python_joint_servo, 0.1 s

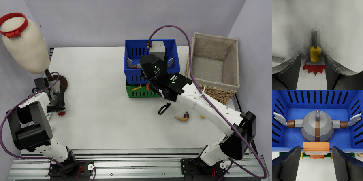R joints 47 87 85 -30 43 21, 360 -71 298, 92 1 -39, 1 -100 2, 54. L joints 21 93 50 -21 5 11, 305 418 18, 42 8 -90, 16 -99 -1, 40. Camera -162 3 941, 53 0 -85, -1 -100 0
right.servo_j([0.818, 1.518, 1.485, -0.522, 0.743, 0.374])
right.gripper.move(0.054)
left.servo_j([0.372, 1.628, 0.865, -0.374, 0.093, 0.188])
left.gripper.move(0.040)

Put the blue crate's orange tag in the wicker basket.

right.gripper.move(0.014)
left.servo_j([0.372, 1.629, 0.864, -0.380, 0.097, 0.187])
left.gripper.move(0.027)
